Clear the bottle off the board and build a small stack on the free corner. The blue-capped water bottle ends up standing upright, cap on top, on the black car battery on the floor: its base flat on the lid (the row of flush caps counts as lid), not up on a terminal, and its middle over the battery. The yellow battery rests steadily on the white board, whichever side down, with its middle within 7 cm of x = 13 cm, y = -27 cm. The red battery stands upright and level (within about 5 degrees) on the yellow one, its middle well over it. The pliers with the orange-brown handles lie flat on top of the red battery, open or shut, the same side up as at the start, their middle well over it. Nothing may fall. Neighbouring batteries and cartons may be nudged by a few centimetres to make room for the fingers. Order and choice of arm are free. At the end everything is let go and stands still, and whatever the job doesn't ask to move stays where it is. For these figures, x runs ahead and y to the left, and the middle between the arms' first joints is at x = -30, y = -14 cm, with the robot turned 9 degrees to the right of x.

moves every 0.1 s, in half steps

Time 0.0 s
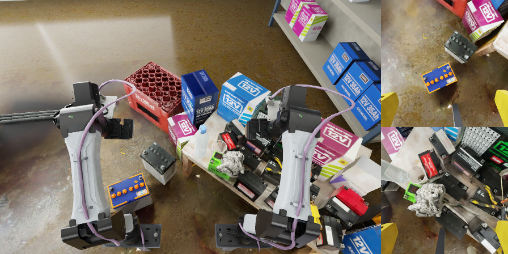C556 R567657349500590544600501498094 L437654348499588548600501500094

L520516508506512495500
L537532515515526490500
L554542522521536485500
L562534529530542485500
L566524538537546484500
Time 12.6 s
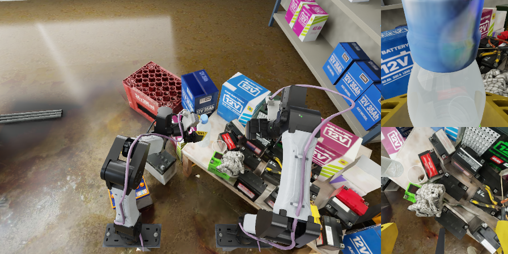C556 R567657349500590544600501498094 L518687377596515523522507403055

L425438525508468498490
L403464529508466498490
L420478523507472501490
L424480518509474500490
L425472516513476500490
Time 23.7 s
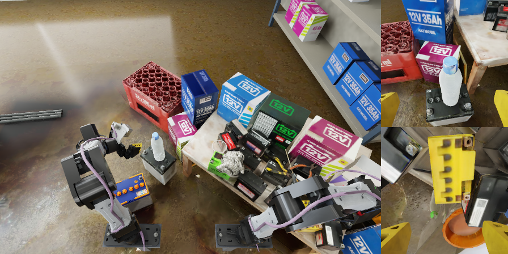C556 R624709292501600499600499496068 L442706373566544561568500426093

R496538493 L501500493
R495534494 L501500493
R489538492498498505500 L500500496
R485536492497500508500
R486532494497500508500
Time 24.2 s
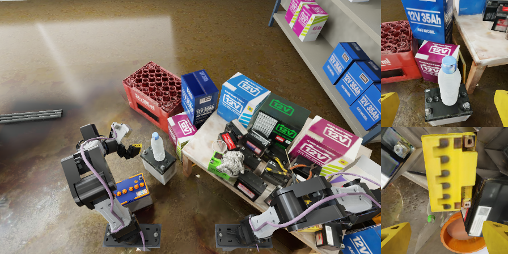C556 R625715292503600499600497497068 L442707373566545560568499426093

R487528493497500508500
R486528494497500508500
R483530493497500508500
R483524493498500510500
R483518493498500510500
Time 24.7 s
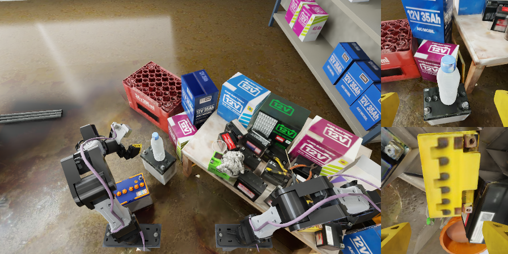C556 R625718292503600499600497497068 L442707372566545560568498426093

R483514493497500508500
R483510493497500508500
R480510492498500510500
R480510492498500510500
R480508492498500510500
R480510492498500510500
R480508492498500510500
R480508492498500510500
R480510492498500510500
R480508492498500510500
R480508492498500510500
R480510492498500510500
R478522493497498508500
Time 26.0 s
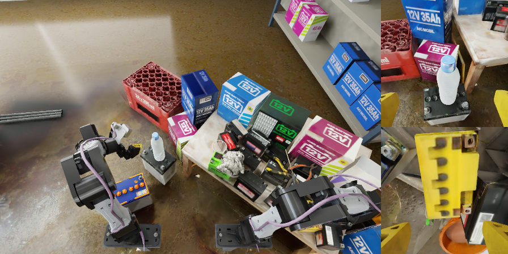C556 R625719292504600499600496496068 L442707372566545560568498426093

R477532494498496505500
R475536495498496505500
R480526497498496505500
R487520497
R489520496
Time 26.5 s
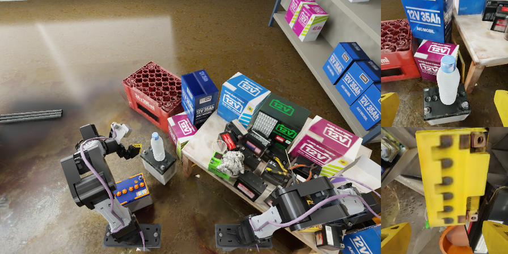C556 R624723292505600499600495497068 L442707372566545560568498426093

R484526495496498506500
R482528496497498508500
R482530496497498508500
R482524496497498508500
R482518496497498508500
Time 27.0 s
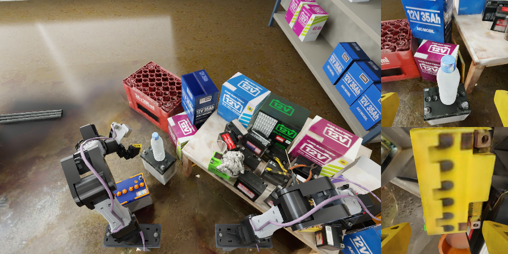C556 R624726291505600499600495497068 L442707372566545560568498426093

R482514496497498508500
R481512494498498510500
R479512495496498511500
R478512496496498511500
R478510496498498510500
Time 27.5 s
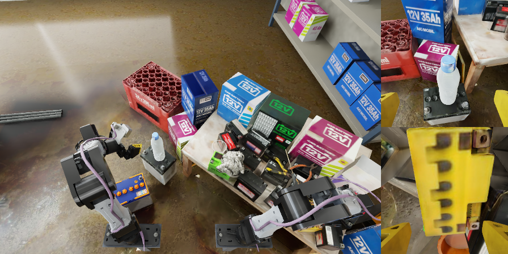C556 R625726291506600499600494498068 L442707372566545560568498426093

R478510493498498510500
R479510495498498510500
R478510496498498510500
R479510497498498510500
R478510496498498510500
R478510496498498510500
R478510496498498510500
R477520498496498511495
R477528498497498513495
R479532497496498511500
R483524497497498508500
R487520497498498505500
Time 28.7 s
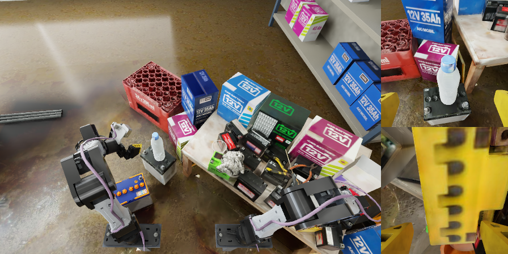C556 R623730291503600498600497498064 L442707372566545560568498426093

R490520498
R490524498498498505500
R487526497499498507500
R488518499498498505500
R488512499
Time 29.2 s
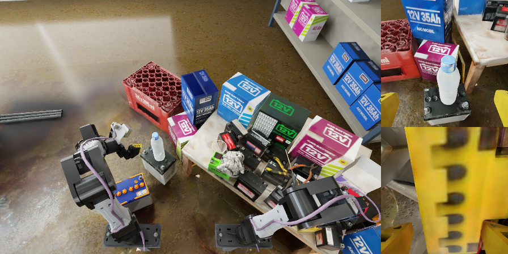C556 R623732291503600498600497498064 L442707372566545560568498426093

R488510499
R488510499
R488510499
R488510499
R488510499
R488510499
R488510499
R487510497
R488510499
R488510499
R488510499
R485510497499498507462
R480510497498498510462
R485500501501498506477
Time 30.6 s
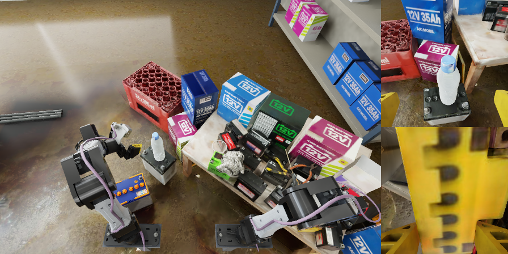C556 R624732291505600498600495498049 L442707372566545560568498426093

R496492505504498503477
R496492505504498503477
R496492505
R496492505
R496492505
R496492505
R496492505
R496492505
R496492505
R496492505
R496492505
R496492505
R496492505
R498494505
R500494504
